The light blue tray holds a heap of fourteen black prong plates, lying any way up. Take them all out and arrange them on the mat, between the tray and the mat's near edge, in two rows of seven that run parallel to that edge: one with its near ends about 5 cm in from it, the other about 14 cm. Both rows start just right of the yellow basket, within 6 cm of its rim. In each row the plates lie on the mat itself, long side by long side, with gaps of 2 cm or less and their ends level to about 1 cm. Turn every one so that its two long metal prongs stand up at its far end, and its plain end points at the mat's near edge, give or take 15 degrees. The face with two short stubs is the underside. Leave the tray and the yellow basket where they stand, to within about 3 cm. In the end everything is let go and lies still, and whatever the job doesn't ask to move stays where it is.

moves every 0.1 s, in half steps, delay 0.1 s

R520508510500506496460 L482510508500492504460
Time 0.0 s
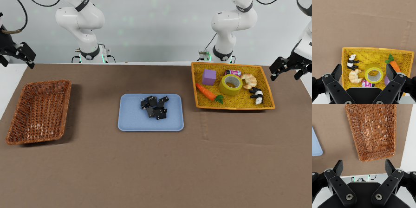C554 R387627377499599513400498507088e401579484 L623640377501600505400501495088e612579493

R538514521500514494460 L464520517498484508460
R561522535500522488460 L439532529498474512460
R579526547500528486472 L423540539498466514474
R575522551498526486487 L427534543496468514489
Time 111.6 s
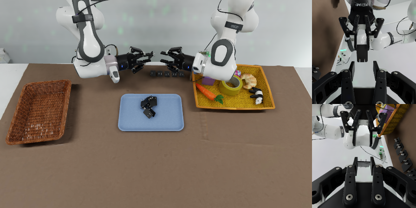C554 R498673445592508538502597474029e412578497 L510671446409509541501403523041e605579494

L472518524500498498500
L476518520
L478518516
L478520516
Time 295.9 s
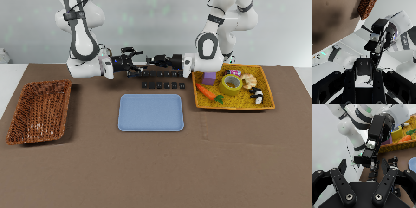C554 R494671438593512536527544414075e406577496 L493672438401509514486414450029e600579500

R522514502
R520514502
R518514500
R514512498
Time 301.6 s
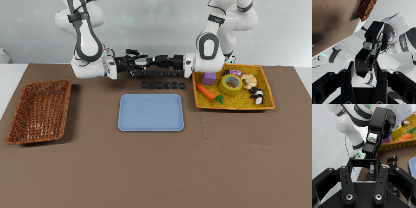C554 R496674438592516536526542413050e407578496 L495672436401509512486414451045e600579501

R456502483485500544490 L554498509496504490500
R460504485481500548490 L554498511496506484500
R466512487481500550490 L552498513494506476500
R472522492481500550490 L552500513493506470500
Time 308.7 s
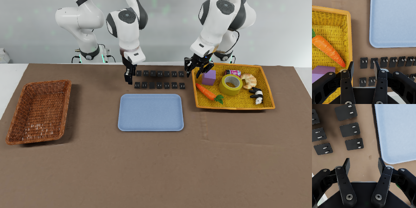C554 R473697428500600499477498403062e417580521 L549680419483598498402483497045e585588535

R437450453508544486500
R451466463508536490500
R453468463508536490500
R453468459510538488500
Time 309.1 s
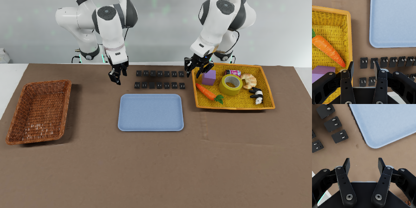C554 R462689420506600499458501409062e416581524 L549680419483598498402483497045e585588535

R459468465510534490500
R459468463510534490500
R465472467510532490500
R471474469510528490500
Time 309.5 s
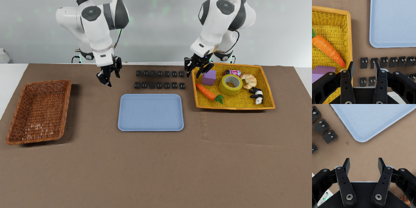C554 R454685413510600499444505418062e416580523 L549680419483598498402483497045e585588535

R474480474510524490500
R488486482508518492500
R492488484508516492500
R496490488510514492500
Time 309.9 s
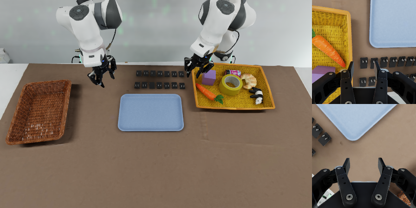C554 R448682409512599499435507424062e416580522 L549680419483598498402483497045e585588535

R496490488510512492500
R496490486510512492500
R498492486510512494500
R498494486510512494500
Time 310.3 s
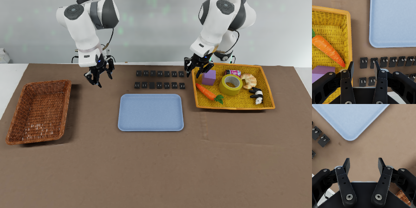C554 R446681408514599499431509428062e416580522 L549680419483598498402483497045e585588535

R498494486510510494500
R502498488510508494500
R506500490510506494500
R508502492510504494500
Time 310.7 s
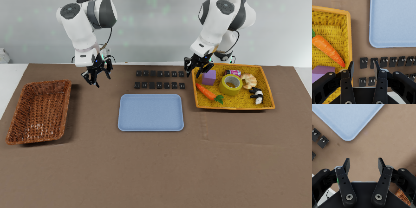C554 R444679407514599499429509430062e416580521 L549680419483598498402483497045e585588535

R510504494510504494500
R510504494508502494500
R512504494508502494500
R510504492508502496500
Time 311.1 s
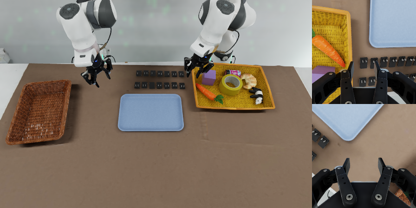C554 R444679407515599500428511431062e416580521 L549680419483598498402483497045e585588535

R506504492506502496500
R504502494
hold
hold
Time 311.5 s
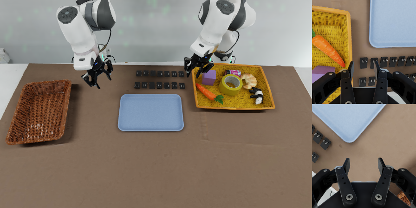C554 R445680405517598503428515432062e415579517 L549680419483598498402483497045e585588535

R500498504
R500498506
R500498506
R500498506
R498498506
R498498506
R498498506
R498498506
R498498506
R498500506
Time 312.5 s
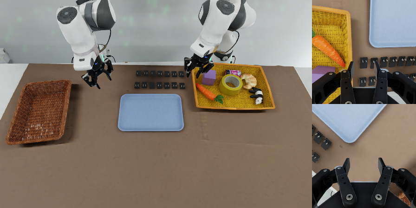C554 R446679405517598503428515432062e415579517 L549680419483598498402482497045e585588535

R500504504
R500504504
R500504502
hold
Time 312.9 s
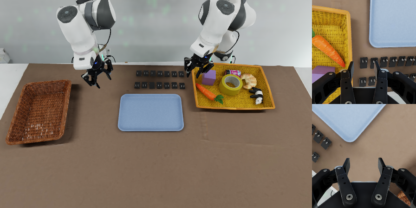C554 R445679406517598503428514432062e416579518 L549680419483598498402482497045e585588535

hold
hold
hold
hold
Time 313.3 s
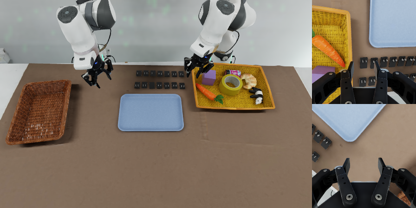C554 R445680406517598503428514432062e416579518 L549680419483598498402482497045e585588535

done
